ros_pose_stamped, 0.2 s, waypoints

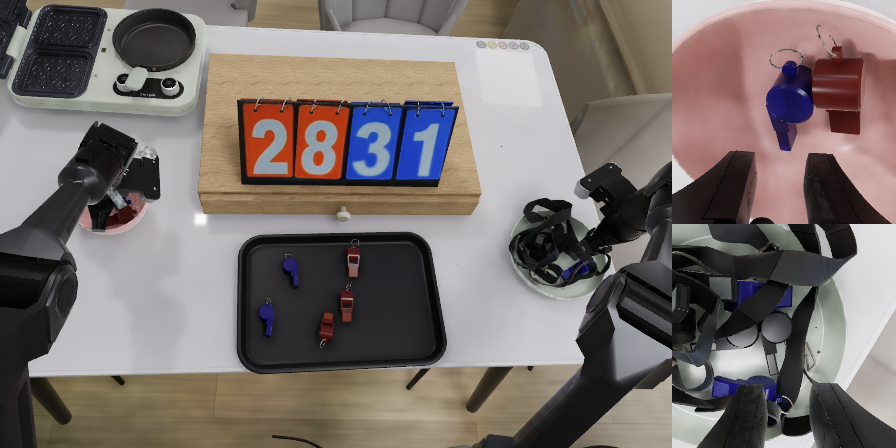R 374 -567 87, 17 -6 -98, 47 -87 13, 21. L 484 290 59, 19 34 -92, -98 -1 -20, 22. Camera -9 -8 869, 47 -11 -88, -6 -99 10
right_pose: {position: {x: 0.3735, y: -0.5669, z: 0.0870}, orientation: {x: 0.965, y: 0.248, z: 0.078, w: 0.049}}
right_gripper: {position: 0.0206}
left_pose: {position: {x: 0.4838, y: 0.2900, z: 0.0592}, orientation: {x: -0.708, y: 0.678, z: 0.049, w: 0.192}}
left_gripper: {position: 0.0218}

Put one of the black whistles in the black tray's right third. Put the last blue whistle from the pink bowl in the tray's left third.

right_pose: {position: {x: 0.3715, y: -0.5646, z: 0.0601}, orientation: {x: 0.960, y: 0.277, z: 0.049, w: 0.013}}
right_gripper: {position: 0.0205}
left_pose: {position: {x: 0.4838, y: 0.2898, z: 0.0591}, orientation: {x: -0.708, y: 0.678, z: 0.049, w: 0.192}}
left_gripper: {position: 0.0214}
